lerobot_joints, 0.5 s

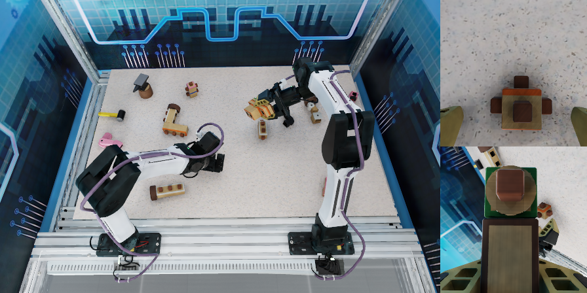R joints 5 120 107 -73 -59 31, 397 -121 192, -6 86 -50, -45 -47 -76, 31. L joints -47 99 53 -19 -17 -32, 294 67 35, 50 -9 -86, -18 -98 -1, 91. Camera -165 -2 933, 49 1 -87, -1 -100 -2
{"right_j1.pos": 5.3, "right_j2.pos": 120.3, "right_j3.pos": 107.0, "right_j4.pos": -73.3, "right_j5.pos": -59.2, "right_j6.pos": 31.4, "right_grip.pos": 33, "left_j1.pos": -47.3, "left_j2.pos": 99.0, "left_j3.pos": 53.0, "left_j4.pos": -18.5, "left_j5.pos": -17.4, "left_j6.pos": -31.6, "left_grip.pos": 98}

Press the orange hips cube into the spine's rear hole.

{"right_j1.pos": 5.3, "right_j2.pos": 120.3, "right_j3.pos": 107.0, "right_j4.pos": -73.3, "right_j5.pos": -59.2, "right_j6.pos": 31.4, "right_grip.pos": 19, "left_j1.pos": -46.3, "left_j2.pos": 102.5, "left_j3.pos": 52.6, "left_j4.pos": -14.1, "left_j5.pos": -15.6, "left_j6.pos": -30.6, "left_grip.pos": 99}
